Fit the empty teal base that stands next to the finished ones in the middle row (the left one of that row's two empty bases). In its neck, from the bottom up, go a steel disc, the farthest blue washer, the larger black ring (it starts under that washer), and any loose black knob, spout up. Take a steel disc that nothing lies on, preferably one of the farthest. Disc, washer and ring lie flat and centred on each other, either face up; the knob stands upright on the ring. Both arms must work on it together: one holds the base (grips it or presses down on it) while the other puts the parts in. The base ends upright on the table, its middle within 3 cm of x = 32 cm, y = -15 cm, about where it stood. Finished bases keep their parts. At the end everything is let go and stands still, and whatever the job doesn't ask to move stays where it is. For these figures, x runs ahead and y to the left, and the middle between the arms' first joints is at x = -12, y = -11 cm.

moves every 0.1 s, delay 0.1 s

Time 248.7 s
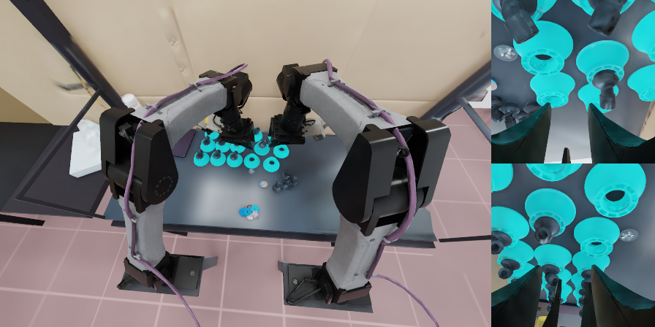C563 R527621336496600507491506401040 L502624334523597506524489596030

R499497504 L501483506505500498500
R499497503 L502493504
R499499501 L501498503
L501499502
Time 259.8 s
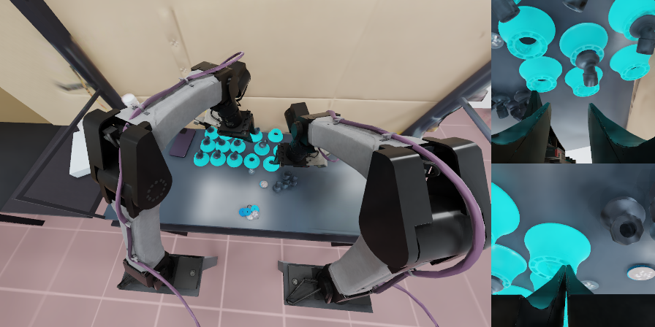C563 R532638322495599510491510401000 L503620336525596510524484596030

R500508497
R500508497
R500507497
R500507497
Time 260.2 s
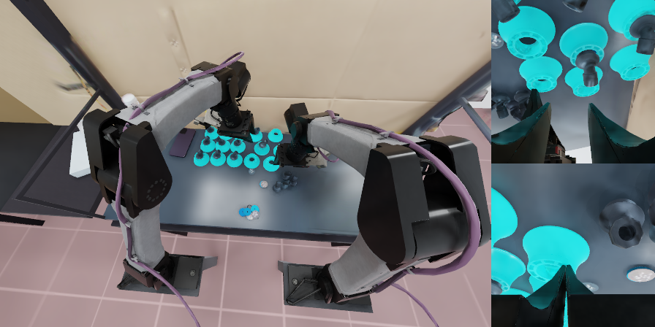C563 R532638322495599510491509401000 L503620336525596510524484596030

R500507497
R499507499
R498507500
R496507502
R495507502
R495506502
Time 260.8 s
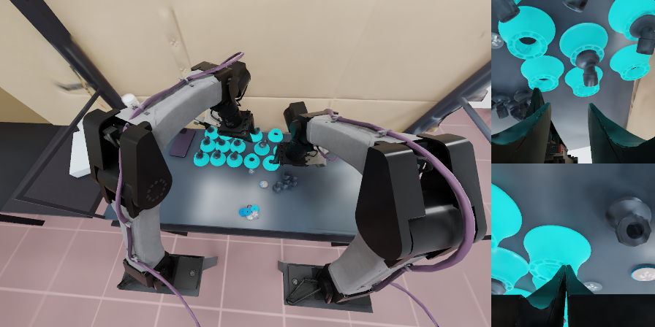C563 R531638324495599510490509401000 L503620336525596510524484596030

R495506501
R495506501
R495506501
R496504501
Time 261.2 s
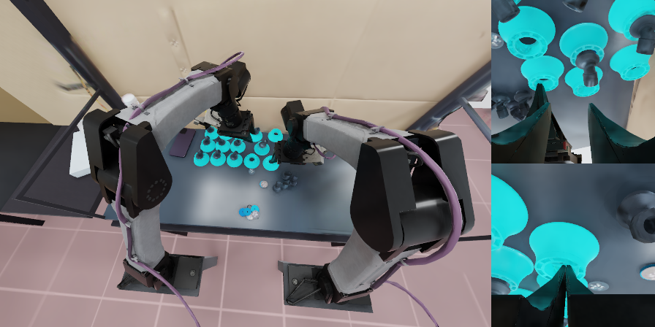C563 R530640325495600508490508401000 L503620336525596510524484596030

R496500503
R497498503
R497497502
R498498501
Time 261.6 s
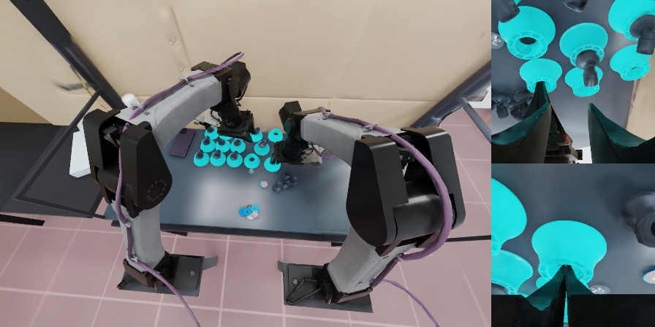C563 R529640326496600508490508401000 L503620336525596510524484596030

R498498501
R498498500
R498498500
hold
hold
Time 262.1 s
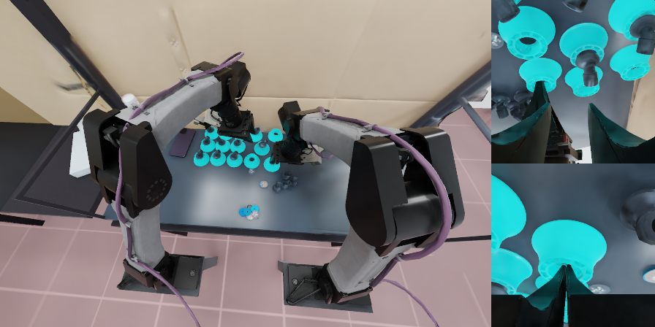C563 R529640326496600508491508401000 L503620336525596510524484596030

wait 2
R500499501
R500500502
R499500503
R499501504
R499502505
R499504504
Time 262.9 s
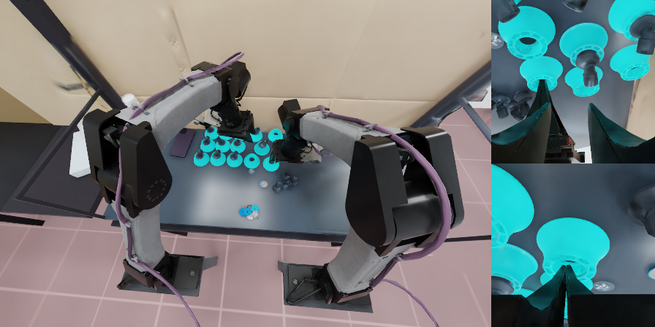C563 R529639327496599510491509401000 L503620336525596510524484596030

R499505504
R498504504
R498504503
R499504503
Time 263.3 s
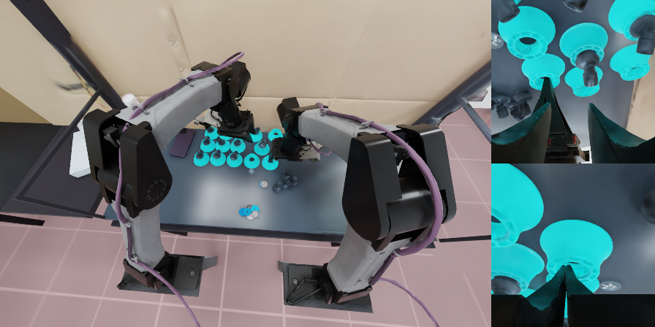C563 R528639329496599509491509401000 L503620336525596510524484596030

R500504502
R500504501
R500504499
R500504499
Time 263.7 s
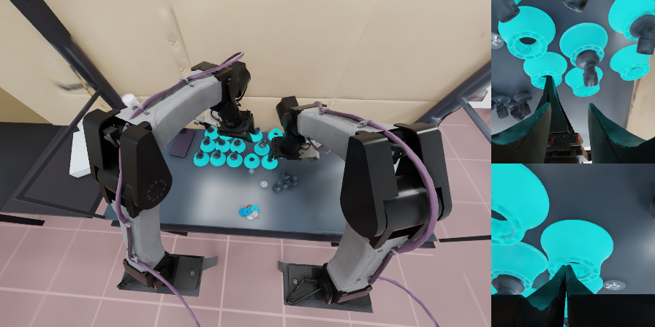C563 R528639330496599509491509401000 L503620336525596510524484596030

R500504499
R500504499
R500503499
hold
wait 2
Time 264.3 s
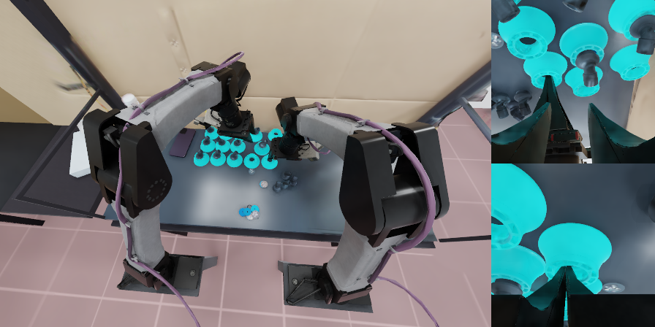C563 R528640330496600509491508401000 L503620336525596510524484596030

hold
R500497501
R499493502501500501500
R500490501
R500487500
R500481500
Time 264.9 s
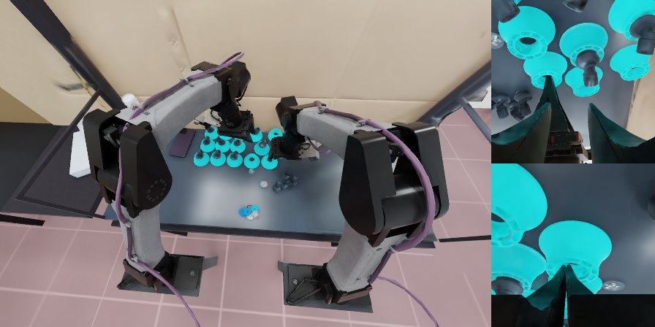C563 R528639329496600507491507401000 L503620336525596510524484596030

R500475502
R500469502503500501500
R501463501504500501500
R503459501505500502500
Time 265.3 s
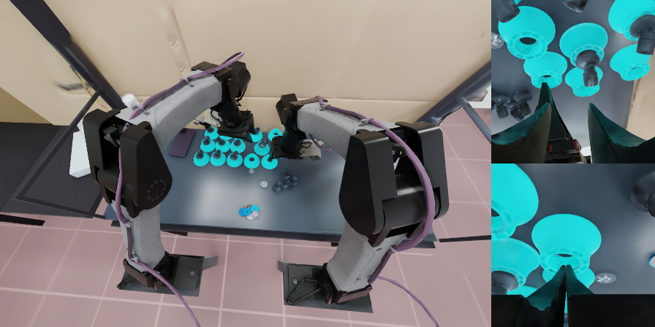C563 R528636327497600503491503400000 L503620336525596510524484596030

R506457500506500502500
R510461498507500502520
R513465496506499502520
R514472495505499502535
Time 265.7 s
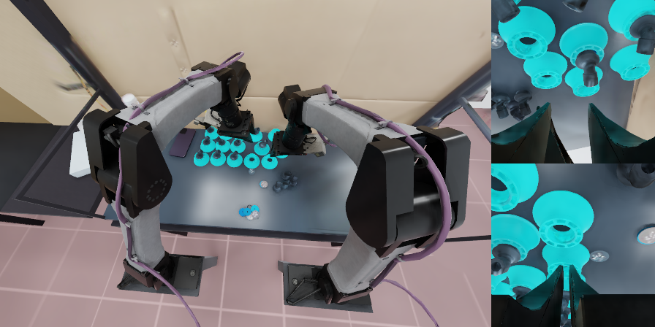C563 R529627326497600505491504401020 L503620336525596510523484596030

R513479495504500501521
R510483495504499501512
R508486494503499501500
R508488495503499501500
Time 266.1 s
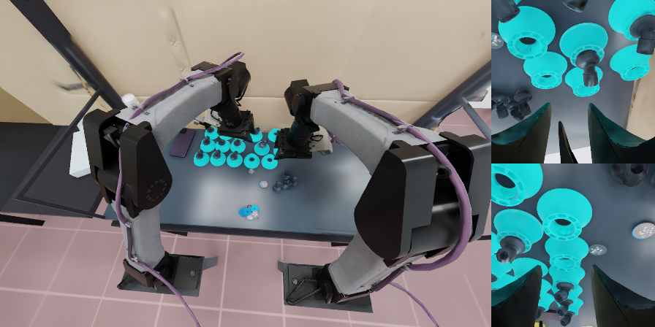C563 R531624326497600507491506401040 L503620336525596510523484596030

R507490495
R506491495
R506491495
R506491495
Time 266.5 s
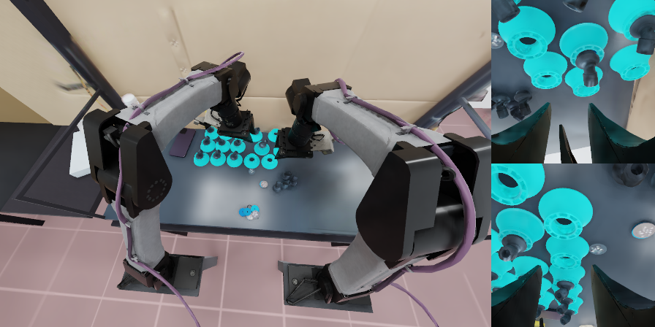C563 R532623326497600507491507401040 L503620336525596510523484596030

R504493495
R502498495
R500502496
R500502498
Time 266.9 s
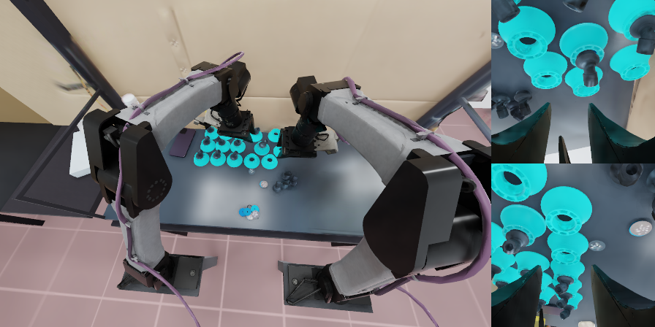C563 R533621324497600509491508401040 L503620336525596510523484596030

hold
hold
hold
hold
hold
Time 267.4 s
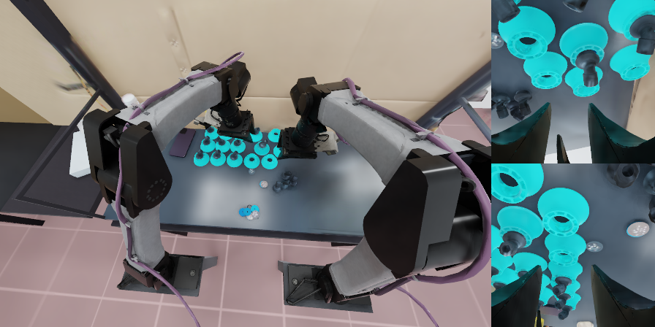C563 R533621324496600509491508401040 L503620336525596510523484596030

hold
hold
hold
hold
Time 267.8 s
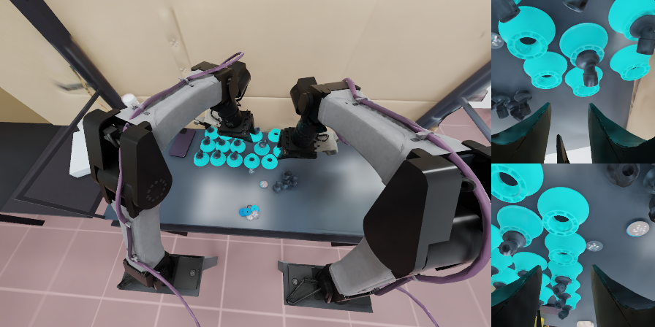C563 R533621324496600509491508401040 L503620336525596510523484596030

hold
hold
hold
hold
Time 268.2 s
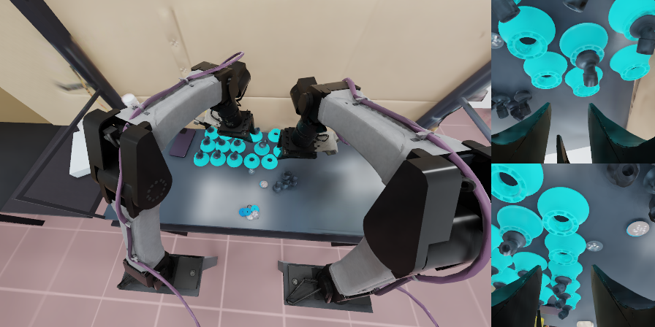C563 R533621324496600509491508401040 L503620336525596510523484596030

done
